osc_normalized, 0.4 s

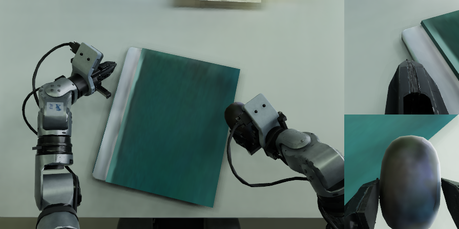R 264 -153 57, 43 35 -83, 60 -80 -2, 66. L 409 159 37, 64 -53 -55, -59 -80 8, 0. Camera 144 10 702, 21 0 -98, 1 -100 0

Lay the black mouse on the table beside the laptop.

[0.018, -0.148, -0.003, -0.012, 0.002, -0.179, -0.48, 0.000, 0.000, 0.000, 0.000, 0.000, 0.000, 1.00]
